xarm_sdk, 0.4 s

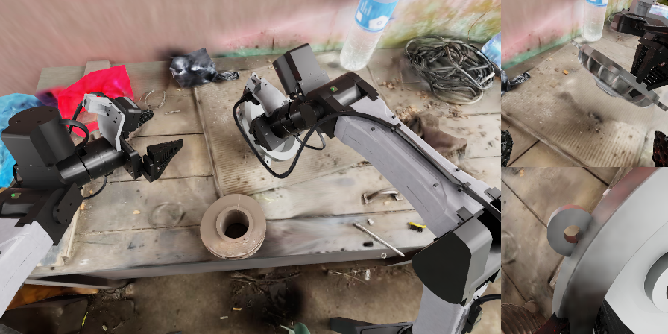R 428 -12 165, 21 56 -80, 66 -69 -31, 14. L 404 160 250, 60 -73 -32, -76 -65 7, 94. Camera 109 17 704, 42 -3 -91, -7 -100 0
right.set_servo_cartesian([428.4, -12.2, 165.4, -158.7, -31.2, 32.2])
right.set_gripper_position(129)
left.set_servo_cartesian([404.4, 159.5, 249.7, 168.2, -71.2, -38.3])
left.set_gripper_position(850)

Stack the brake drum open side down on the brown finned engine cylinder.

right.set_servo_cartesian([438.1, 14.5, 232.0, -134.1, -38.6, 13.1])
right.set_gripper_position(0)
left.set_servo_cartesian([379.7, 118.4, 250.5, 200.1, -80.8, -82.2])
